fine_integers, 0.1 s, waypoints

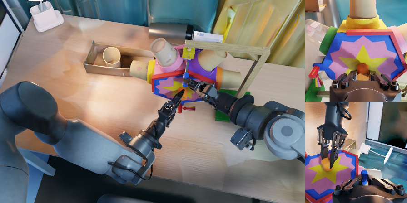R 528 -33 336, 52 74 -41, -3 50 86, 15. L 553 -28 204, 91 -42 1, -1 1 100, 30. Camera 120 -13 1089, 40 7 -91, 18 -98 0
52828,-3295,33608,3312,22727,13179,1536,55302,-2819,20374,13686,8865,8847,2962

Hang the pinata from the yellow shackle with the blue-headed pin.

53964,-3259,33582,3331,22815,13175,0,55340,-2750,20284,13692,8902,8845,0
